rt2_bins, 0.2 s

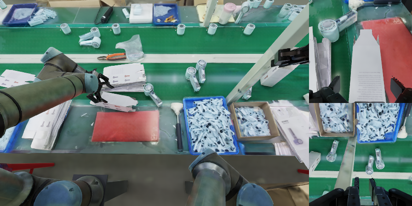R 379 -367 438, 49 0 -87, -1 100 -1, 20. L 465 250 96, -11 -57 -82, -98 20 0, 87. Camera 72 -5 767, 46 2 -89, 1 -100 -1

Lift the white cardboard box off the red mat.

0 128 128 128 128 128 128 197 125 129 100 132 134 125 1
